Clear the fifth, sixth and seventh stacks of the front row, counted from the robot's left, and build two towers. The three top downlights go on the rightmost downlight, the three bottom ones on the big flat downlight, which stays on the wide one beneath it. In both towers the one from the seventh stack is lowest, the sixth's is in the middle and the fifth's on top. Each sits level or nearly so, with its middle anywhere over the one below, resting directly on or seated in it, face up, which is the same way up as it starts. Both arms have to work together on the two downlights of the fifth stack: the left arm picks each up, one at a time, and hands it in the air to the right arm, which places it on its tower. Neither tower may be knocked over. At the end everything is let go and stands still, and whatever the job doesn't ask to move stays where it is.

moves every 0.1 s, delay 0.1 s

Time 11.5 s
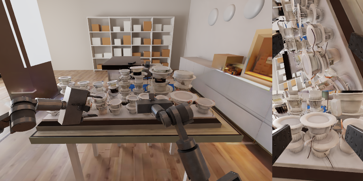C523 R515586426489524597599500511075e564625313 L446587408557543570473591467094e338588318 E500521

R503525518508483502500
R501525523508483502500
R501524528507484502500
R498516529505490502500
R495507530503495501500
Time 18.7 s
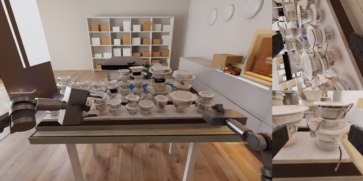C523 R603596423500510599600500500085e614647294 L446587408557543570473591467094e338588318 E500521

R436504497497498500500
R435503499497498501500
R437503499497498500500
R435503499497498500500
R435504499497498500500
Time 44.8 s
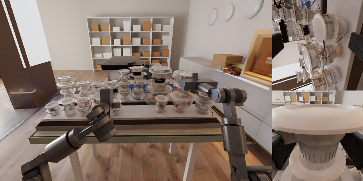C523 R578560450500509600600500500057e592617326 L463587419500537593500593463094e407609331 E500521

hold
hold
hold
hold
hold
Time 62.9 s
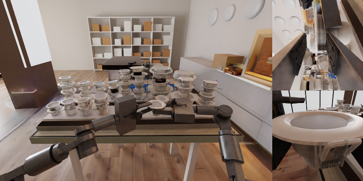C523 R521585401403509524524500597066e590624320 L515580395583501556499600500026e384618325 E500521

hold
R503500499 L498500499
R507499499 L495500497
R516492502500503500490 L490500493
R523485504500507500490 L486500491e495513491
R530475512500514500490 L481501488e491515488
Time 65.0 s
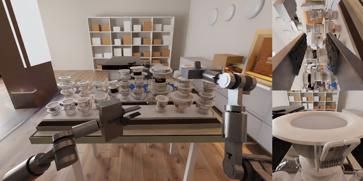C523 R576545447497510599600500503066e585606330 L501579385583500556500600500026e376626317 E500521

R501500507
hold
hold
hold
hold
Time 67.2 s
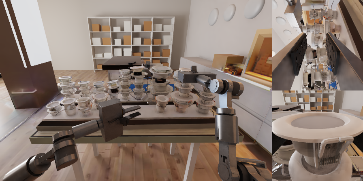C523 R577552454500508600600501500092e581609328 L501579385583500556500600500026e376627317 E500521

R501500471
R507497463499500500500
R512497459498499500500
R521496458497500500500
R529495457495500500500
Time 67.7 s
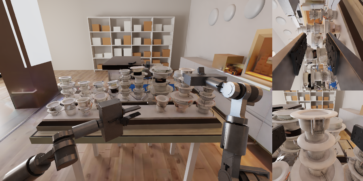C523 R581550435499511599600501500093e581613326 L501579385583500556500600500026e376627317 E500521

R529493462496500500500
R527494467496500500500
R520495477497500500500
R513495486e503493504
R506498493e498496502
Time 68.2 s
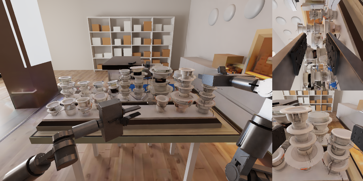C523 R594548419500517599600500500093e588611328 L501579385583500556500600500026e376627317 E500521

R501499498
hold
hold
hold
hold
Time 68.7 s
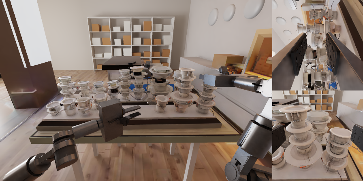C523 R595548418499517598600501500093e587610328 L501579385583500556500600500026e376627317 E500521

hold
hold
hold
hold
hold
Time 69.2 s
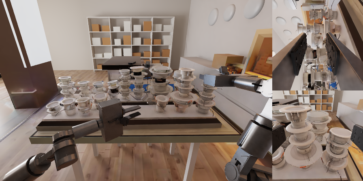C523 R595547418499517598600500500093e587610328 L501579385583500556500600500026e376627317 E500521

hold
hold
hold
hold
hold
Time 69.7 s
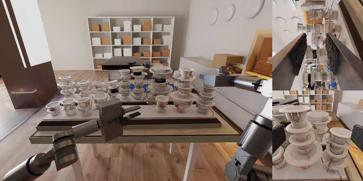C523 R595547418499517598600500500093e587610328 L501579385583500556500600500026e376627317 E500521

done
